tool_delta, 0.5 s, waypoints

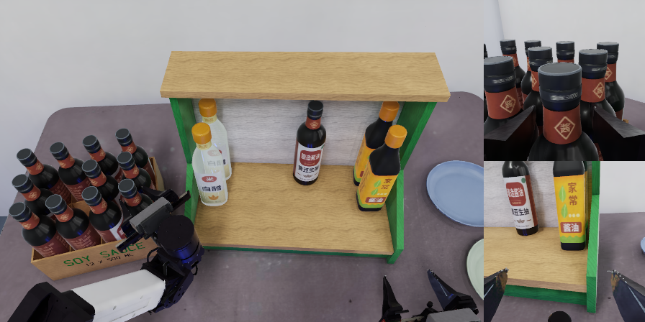R 278 718 251, -17 12 98, 98 12 16, 88. L -255 657 410, -69 0 72, 72 2 69, 47. Camera 871, -4 80 60, 100 5 0

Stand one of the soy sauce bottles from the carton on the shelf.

L500502503499501500463
